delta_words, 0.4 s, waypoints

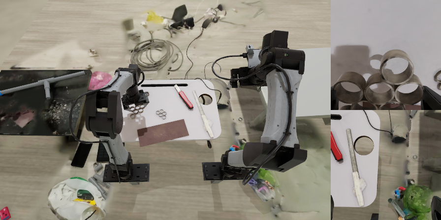R 296 538 441, -1 88 47, 100 -1 4, 98. L -165 773 472, 0 100 -1, 95 0 32, 80. Camera 848, -2 86 50, 100 2 0

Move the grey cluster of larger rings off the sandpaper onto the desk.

L left 56 down 1 away 32 cw 1 close 41
